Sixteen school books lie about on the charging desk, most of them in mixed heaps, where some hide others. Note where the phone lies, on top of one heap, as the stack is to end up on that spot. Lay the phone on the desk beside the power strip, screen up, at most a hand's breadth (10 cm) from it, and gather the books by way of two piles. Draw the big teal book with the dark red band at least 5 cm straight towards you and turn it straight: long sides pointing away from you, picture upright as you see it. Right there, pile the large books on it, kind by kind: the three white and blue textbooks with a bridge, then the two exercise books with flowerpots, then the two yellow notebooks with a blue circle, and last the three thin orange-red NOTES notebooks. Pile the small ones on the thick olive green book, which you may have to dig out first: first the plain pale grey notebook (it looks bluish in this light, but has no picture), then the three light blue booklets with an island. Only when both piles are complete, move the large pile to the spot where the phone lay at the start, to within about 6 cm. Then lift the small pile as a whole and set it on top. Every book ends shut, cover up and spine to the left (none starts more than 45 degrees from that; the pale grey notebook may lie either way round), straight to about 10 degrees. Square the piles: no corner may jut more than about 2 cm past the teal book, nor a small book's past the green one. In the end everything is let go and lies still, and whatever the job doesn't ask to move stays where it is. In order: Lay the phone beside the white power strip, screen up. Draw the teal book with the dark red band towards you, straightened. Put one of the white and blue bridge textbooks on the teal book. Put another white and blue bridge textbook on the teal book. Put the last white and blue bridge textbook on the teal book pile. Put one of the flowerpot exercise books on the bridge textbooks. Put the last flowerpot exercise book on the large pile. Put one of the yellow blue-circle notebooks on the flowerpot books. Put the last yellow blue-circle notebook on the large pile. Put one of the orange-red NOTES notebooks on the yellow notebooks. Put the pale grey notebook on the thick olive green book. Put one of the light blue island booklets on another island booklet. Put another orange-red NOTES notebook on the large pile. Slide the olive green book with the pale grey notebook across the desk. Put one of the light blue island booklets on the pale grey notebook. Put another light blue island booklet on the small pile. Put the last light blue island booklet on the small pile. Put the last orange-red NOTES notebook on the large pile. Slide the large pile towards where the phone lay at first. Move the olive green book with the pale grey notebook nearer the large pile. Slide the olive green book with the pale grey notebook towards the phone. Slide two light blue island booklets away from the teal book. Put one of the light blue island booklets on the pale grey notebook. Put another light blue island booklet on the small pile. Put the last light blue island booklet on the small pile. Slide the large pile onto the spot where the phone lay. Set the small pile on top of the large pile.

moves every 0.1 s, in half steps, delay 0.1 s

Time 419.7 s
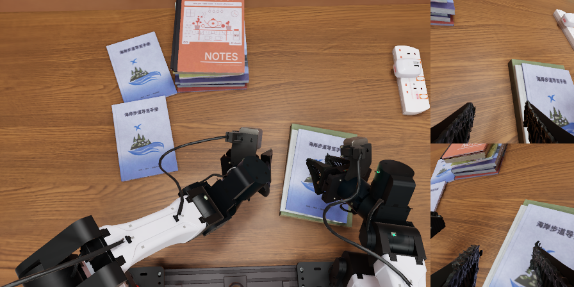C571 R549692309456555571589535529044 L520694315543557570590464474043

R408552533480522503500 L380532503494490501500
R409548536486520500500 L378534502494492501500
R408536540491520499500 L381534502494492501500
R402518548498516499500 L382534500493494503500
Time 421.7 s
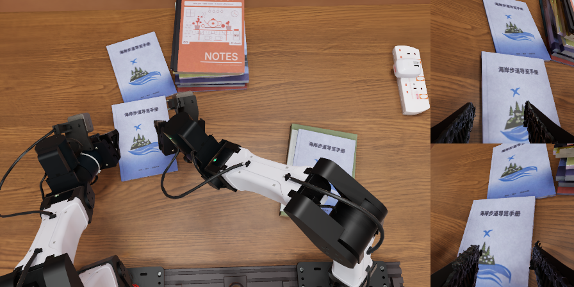C571 R469702334447558562585539536044 L435701327516559579593465507043

R501518498500508497500 L516508499499508494500
R501514498500506497500 L513506499499506494500
R503508500 L507504500
L504502501
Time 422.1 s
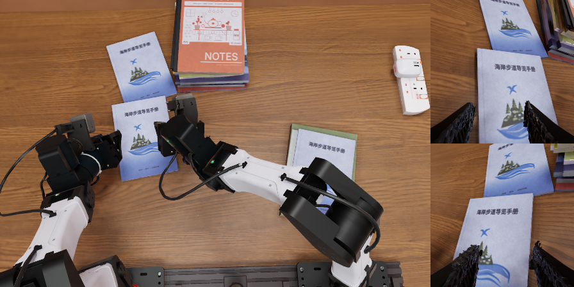C571 R469704334450559563586538533044 L437702327520559578593463505043

hold
hold
hold
hold
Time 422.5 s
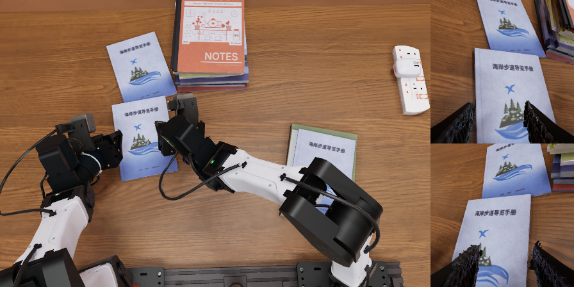C571 R469704334450558564587538533044 L437702328520558579593463504043

R495524504 L502526501
R491548509 L504548505499502502500
R490566510 L508576496494502498500
R493570510500502497500 L513592485490502497500
R497552508 L514580480490502497500
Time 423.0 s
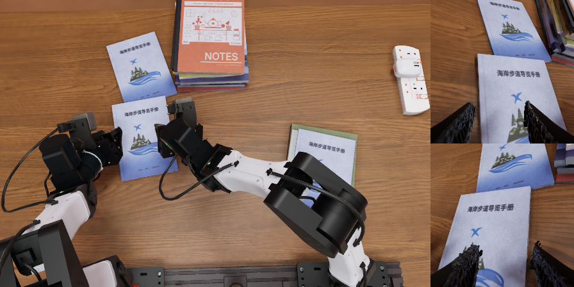C571 R467714335451559564587537532044 L436709331519556581593464503043

R498538506 L512566479490502497500
R499518504 L511546481491502499500
R500512503 L512534484493502500500
R502512501 L512530484494502498500
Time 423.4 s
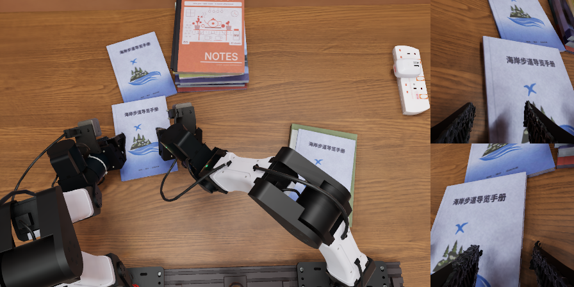C571 R467719336451559564587537532044 L436716330520557580593463504043

R502514501 L512528484494502498500
R503512500 L514526480494502498500
R503508500 L513520482494502498500
R503502500 L513516482494502498500
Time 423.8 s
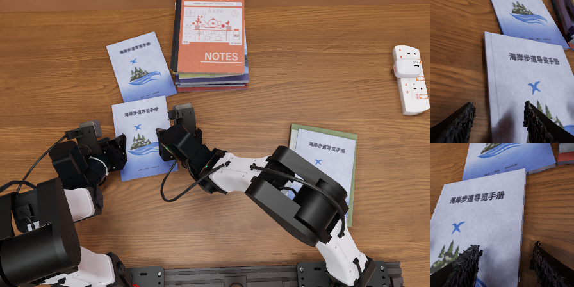C571 R467720336451559564587537532044 L436717330519557580593463504043

L512516484494502498500
L512516484494502498500
L512516484494502498500
R503504500 L511512488
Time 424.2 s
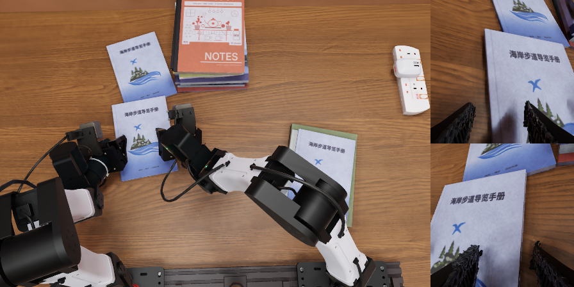C571 R467720336451559565587537532044 L436718329520558579593463504043

R504504498 L507506493
R504504498 L505504496
R506506499 L502502497
R504506498
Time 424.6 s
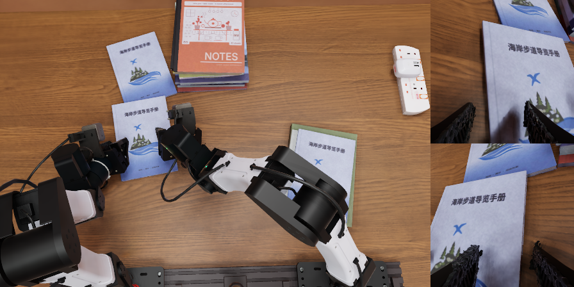C571 R467720336451558565587537532044 L437719328521559578593463504043

R504506498
R504504498
R503504500
hold
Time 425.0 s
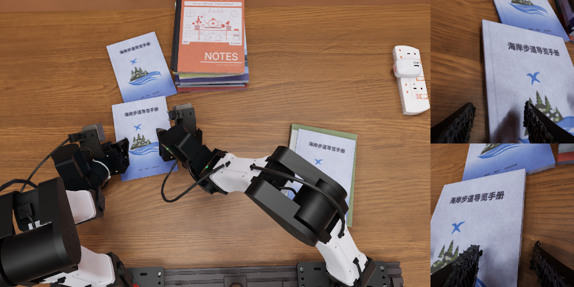C571 R467721336451559564587537532044 L437719328521559578593463504043

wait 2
R491500489 L510500500
R482500477 L521502498
R472496470498494503500 L528500498500504497500
R466492471497490508500 L524500497499504494500
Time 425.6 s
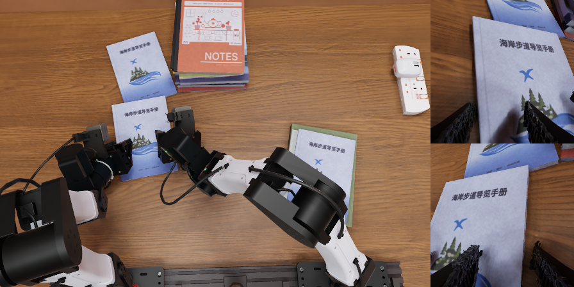C571 R466721334452559565587536532044 L440719328522559578593464501043

R467488474495488511500 L527498497500506490500
R459486471494484513500 L532496496499510487500
R449480464491480516500 L542494493500514483500
R438474456492476519500 L553492491501518478500
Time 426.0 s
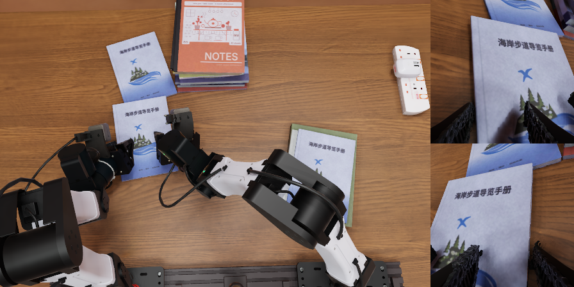C571 R466721334451559565587537532044 L440719328522559578593464501043

R438460459492476519500 L552482493502518480500
R437444461493476520500 L551474494502518480500
R434420461494474523500 L549460496504518481500
R431398463497474525500 L548446502507520483500
R429376465499476526500 L547428509512520484500
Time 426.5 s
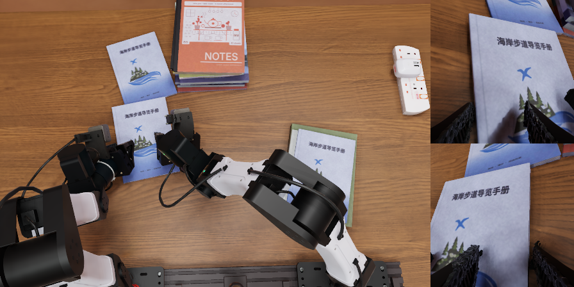C571 R466721333452561563588536532044 L441718326523561576592462503043

R427356468501476530500 L546414515515520486500
R440340467502478531500 L555394519518520485500
R451334465502478531500 L564380521518522485500
R486348458502482531500 L597390512518526485500
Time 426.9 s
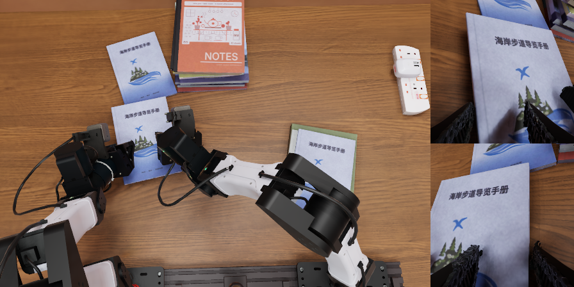C571 R469710332453561563588536531044 L444708325524562575593462501043

R517370448501482530500 L627406504516528484500
R539404437498482528500 L649432493511530481500
R542422437498480528500 L654448486507528480500
R541434436498480528500 L656454483505526479500
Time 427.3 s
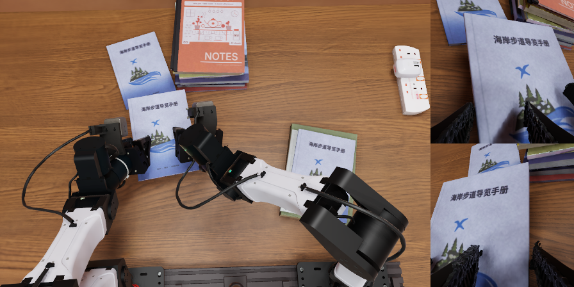C571 R485704329456560567589537526044 L460701324530560575593464492043

R539438434496478527500 L656456480505524479500
R539440434496476527500 L654456479505524476500
R537440438498474528500 L653450481505522476500
R537440441498474528500 L655448482503522475500
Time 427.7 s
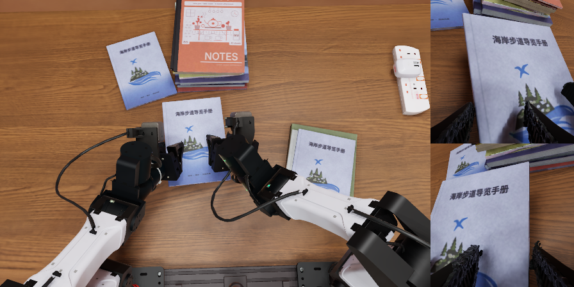C571 R505703324460561569591537520044 L479701319536561571592464484043

R539444442497474525500 L656444488503520475500
R540448443497474525500 L658438491506518475500
R540454443498474523500 L659434493506516475500
R543458442498472523500 L659430493507516473500
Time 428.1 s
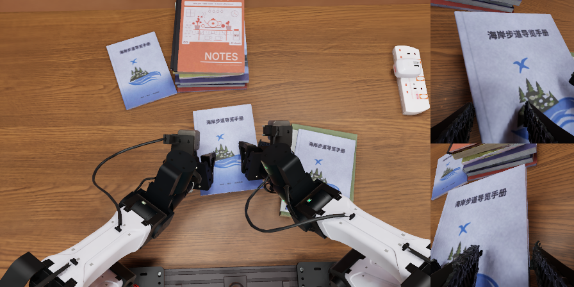C571 R524701318464561571591539514044 L498702314541563566591464478043

R542460444499470522500 L658428491507516473500
R539462444501470523500 L655428492507514473500
R538466446502468521500 L653430491506514475500
R527468448502468521500 L645432489504512473500
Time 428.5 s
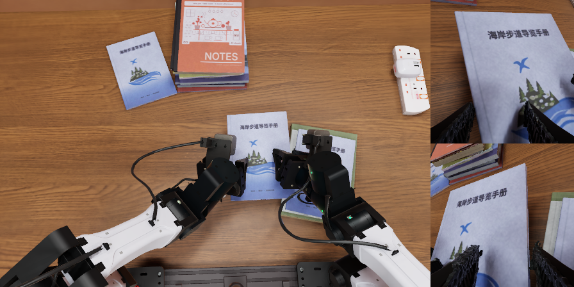C571 R545699313468561572591541506044 L519701310547563562588463471043

R517470451505466521500 L637432489503512475500
R510468455508464520500 L627434490503510475500
R504466459509464521500 L623434489503510475500
R498462464512462521500 L617436490503510475500
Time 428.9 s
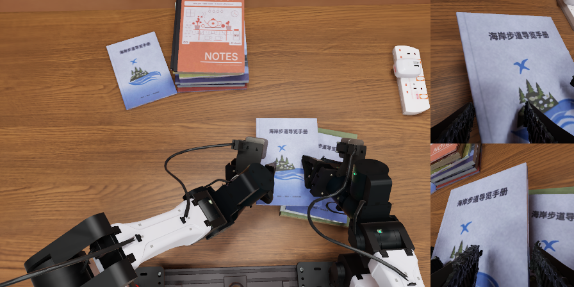C571 R557699309470562573591542502044 L531699308549562561587462468043

R496456470515464520500 L616436489502510477500
R497454476519464518500 L614440488502512477500
R502446484523466519500 L616442484503512475500
R503462490525468517500 L613460482502512477500
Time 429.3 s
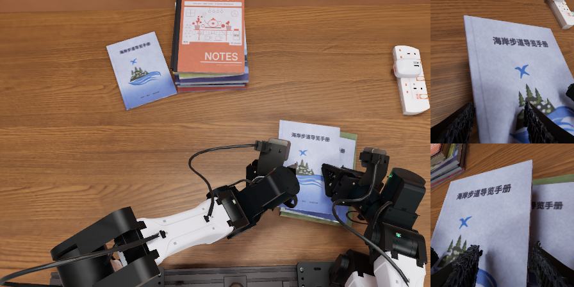C571 R569701304471563572590544498044 L543699307551562560586463465043

R504482491526470516500 L613478482502512477500
R487500494527470514500 L594496485501510478500
R471514496524470515500 L575508487499508480500
R455514495521472515500 L558506487498506482500
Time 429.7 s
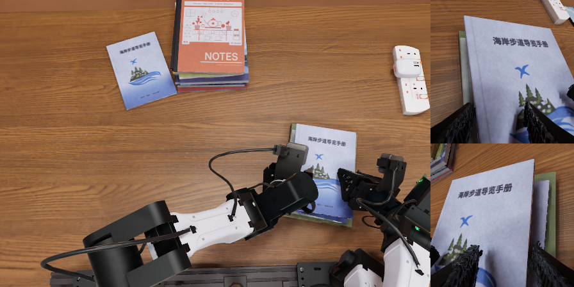C571 R575706304471562573591542501044 L550705307552561559585463463043

R451514493516476519500 L551504487498508482500
R450504494515478520500 L549492486499508480500
R450496494513480524500 L547490482498510482500
R461492497510484517500 L530492489499504487500
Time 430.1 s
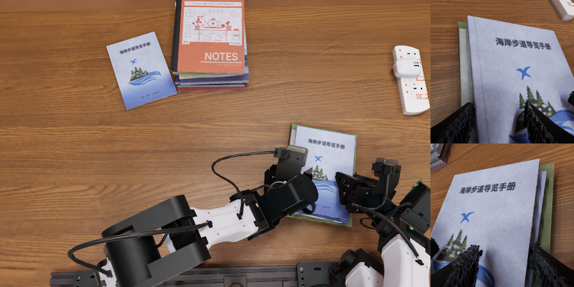C571 R576711303471562573591541502044 L550709308551561561586463464043

R474488502510488510500 L514494498500498493500
R486486502509492504500 L501494506503494495500
R499490502507496500500 L490498515506490499500
R514480508511496495500 L480494515506490499500
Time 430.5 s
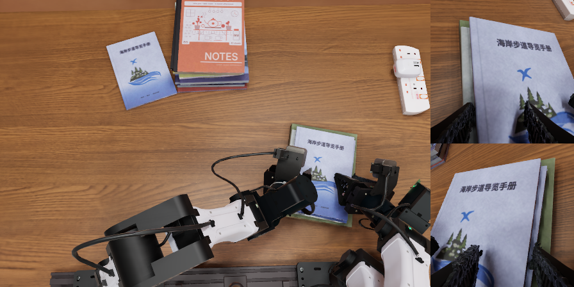C571 R576712303471562573591540502044 L550710308551561561586464465043

R530472514516494492500 L474490516504492498500
R546446525525494481500 L478468521507492493500
R556420539534492473500 L487438525509492487500
R550386547540490467500 L502400528512494479500
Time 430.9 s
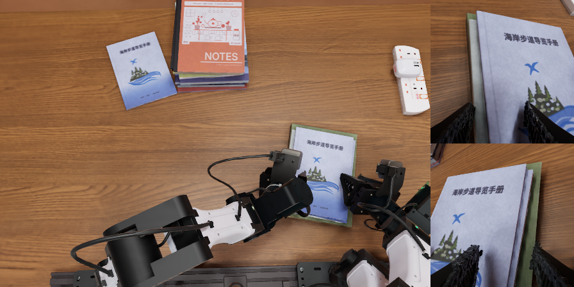C571 R583708305476559577594533504044 L548709307551560562586463464043

R540368548540490467500 L510376531515492476500
R492400501510492500500 L491398523506494492500
R445446454475494536500 L478424514499494509500
R452468461479496529500 L485438518500494503500
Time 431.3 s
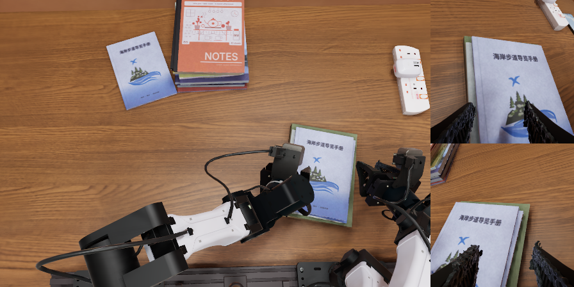C571 R580700302470563572591540503044 L545700306549562561587466465043

R488462496503496507500 L502440526506494492500
R504460512514496498500 L506450526507492490500
R500466510511496498500 L504458525506494492500
R499468509511496498500 L506456526507494490500
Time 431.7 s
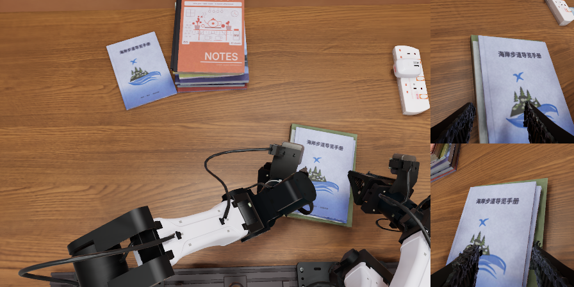C571 R579699301469563571591542502044 L545699306549563561587466465043

R500468510511496498500 L506456526507492490500
R500472507510498500500 L504462522506494492500
R499482504507498500500 L500474514505494493500
R499492502 L496490509
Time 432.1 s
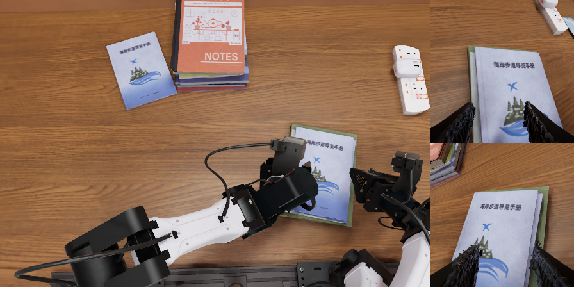C571 R579695302469560573591541505044 L546694309550559563586463465043

L497498505
hold
hold
hold
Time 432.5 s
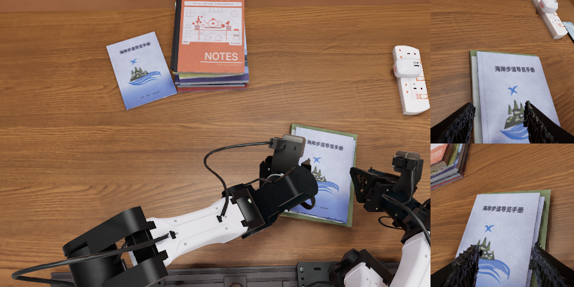C571 R579695302468560574591541506044 L545693309549559564587464466043

hold
hold
R490500503 L480502508500500500537
R479500505 L455504515500500500537
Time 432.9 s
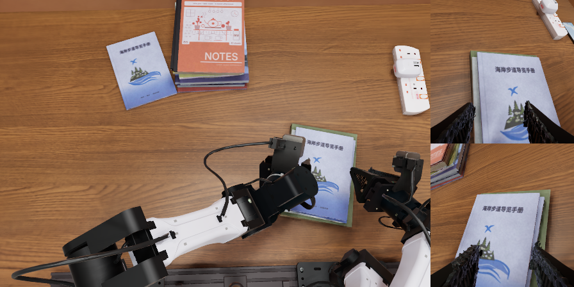C571 R578694303468559574591540507044 L544692311549557565587463467070

R465504507500500497500 L419508524497496505518
R457514506495502497500 L396520522495496511500
R446526504491502496500 L377526526493490517500
R444532502489506495500 L362530525492488521500
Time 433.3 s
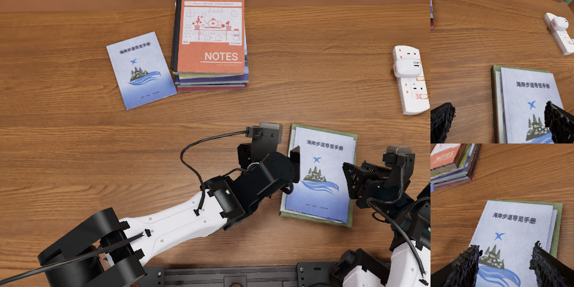C571 R571691305467557576593534515044 L530690318543558569589463475080

R446534504489508492500 L354530529491484523500
R452536505487512491500 L353528531491484523500
R458538507486514488500 L354530529490484525500
R463538511489516485500 L356532528490484525500
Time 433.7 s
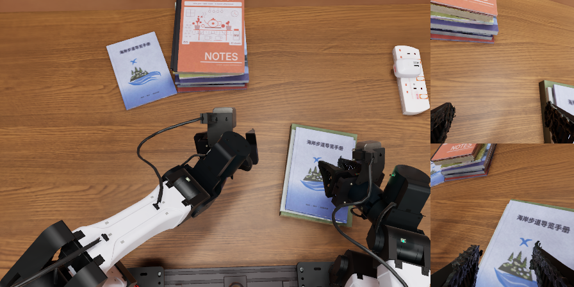C571 R558691306465558573593528523044 L504691327525562574595471492080

R466536513491518481500 L358532527488486524500
R468536514492518480500 L358532527488486524500
R471538514492518480500 L366534540488486524500
R471532516496518478500 L374538550487488522500
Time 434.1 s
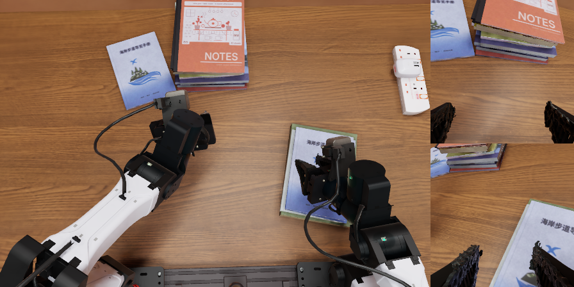C571 R547693308466562571594521526044 L477691336506565576598480509080

R469524520501516478500 L392544570484488523500
R465514522503514478500 L407542594485488521500
R463504525507512480500 L426538612488488521500
R457498526509512480500 L432538621489486519500
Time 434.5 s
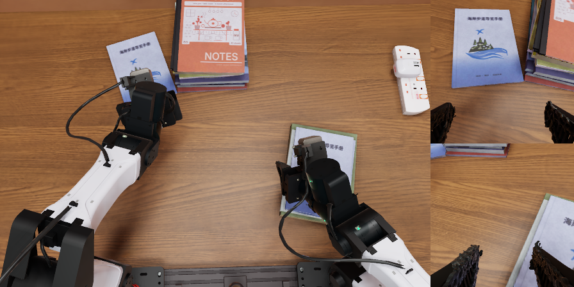C571 R537698309472567568595511528044 L458695352489568572597490524080

R455500525508510481500 L440540627490486517500
R455500525510510483500 L437544627489482519500
R453498525510512490500 L439552628490490515500
R451500521509512494500 L443556629490496510500
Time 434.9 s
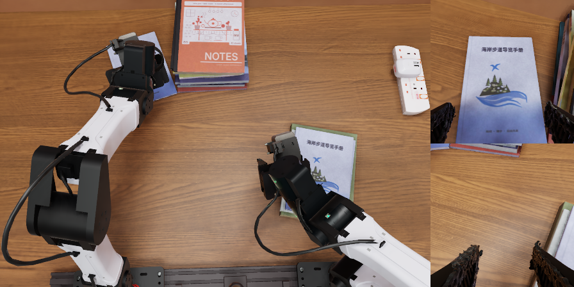C571 R526700311477569568595502530044 L447699379476568570594497535080

R448500522508512499500 L450564629490502507500
R446502521508512499500 L463570633492506504500
R447504519507512500500 L477578626492508501500
R450502516507512500500 L486584617490510500500
